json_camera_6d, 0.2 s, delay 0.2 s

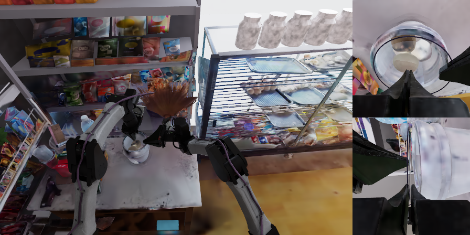R -146 114 876, -98 -2 19, 12 71 69, 4. L -205 97 878, 7 51 86, 97 16 -17, 0. Camera 825, -1 -70 -71
{"right": {"position": [-0.146, 0.114, 0.876], "rotation": [0.145, -0.703, 0.697, 0.116, 0.711, 0.693], "gripper": 0.004}, "left": {"position": [-0.205, 0.097, 0.878], "rotation": [0.223, -0.846, 0.484, 0.972, 0.156, -0.174], "gripper": 0.000}}

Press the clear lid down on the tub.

{"right": {"position": [-0.149, 0.116, 0.884], "rotation": [0.166, -0.707, 0.687, 0.112, 0.706, 0.700], "gripper": 0.000}, "left": {"position": [-0.205, 0.099, 0.887], "rotation": [0.217, -0.871, 0.442, 0.973, 0.156, -0.171], "gripper": 0.000}}
